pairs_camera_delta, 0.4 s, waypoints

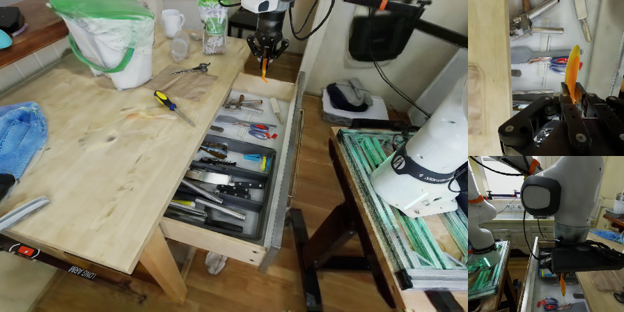R 101 -304 753, -3 64 77, 97 19 -12, 15. Camera 448, 6 -65 -75

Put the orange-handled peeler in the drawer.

position x=+47 y=-15 z=+123 rotation rx=-1.2 ry=-3.5 rz=-1.8 grip=-15
